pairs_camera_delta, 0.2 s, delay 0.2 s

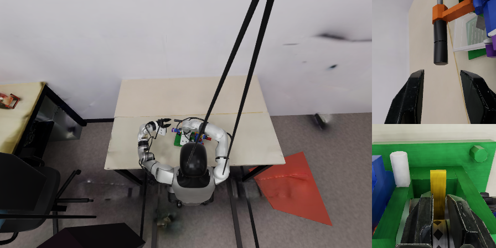R 8 86 1095, 2 46 89, -98 -16 11, 12. L -108 -12 1095, 81 -25 53, -8 85 52, 32. Camera 1119, -1 -49 -87

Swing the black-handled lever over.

R: position x=+1 y=-1 z=+1 rotation rx=+0.3 ry=+0.1 rz=+0.1 grip=-12 | L: position x=+13 y=-5 z=+9 rotation rx=-0.1 ry=+0.0 rz=-0.1 grip=-1
